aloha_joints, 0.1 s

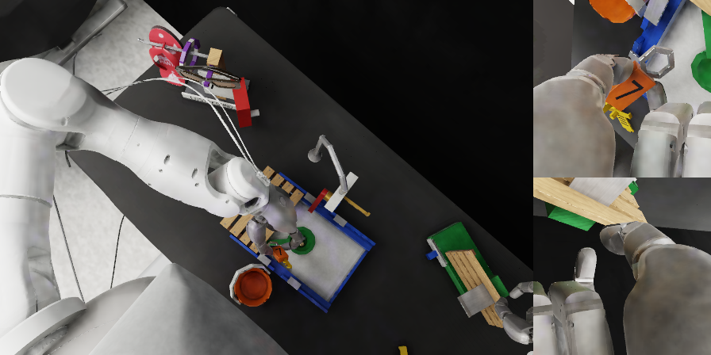R joints 107 -66 -31 83 -75 5 -10, 535 -359 196, 10 26 -96, -94 34 0, 14, tips -39 -87 192, -35 -106 191, -19 -80 96, 0 -82 92, 20 -87 81. L joints 92 -48 -28 109 -77 11 -7, 298 31 127, -49 -31 -82, 84 -42 -35, 20, tips -41 86 194, -40 114 195, -17 78 100, 1 80 93, 21 83 84. Camera 261 25 998, 15 14 -98, 68 -73 0
[1.600, -0.839, -0.481, 1.903, -1.343, 0.194, -0.129, 0.21, -0.041, 0.086, 0.194, -0.040, 0.114, 0.195, -0.017, 0.078, 0.100, 0.001, 0.080, 0.093, 0.021, 0.083, 0.084, 1.863, -1.156, -0.535, 1.456, -1.301, 0.093, -0.166, 0.15, -0.039, -0.087, 0.192, -0.035, -0.106, 0.191, -0.019, -0.080, 0.096, 0.000, -0.082, 0.092, 0.020, -0.087, 0.081]

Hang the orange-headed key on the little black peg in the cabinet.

[1.588, -0.886, -0.475, 1.878, -1.280, 0.204, -0.074, 0.00, -0.041, 0.086, 0.194, -0.040, 0.114, 0.195, -0.017, 0.078, 0.100, 0.001, 0.080, 0.093, 0.021, 0.083, 0.084, 1.863, -1.156, -0.535, 1.456, -1.301, 0.093, -0.166, 0.18, -0.039, -0.088, 0.192, -0.035, -0.105, 0.191, -0.019, -0.080, 0.096, 0.000, -0.082, 0.092, 0.020, -0.087, 0.081]
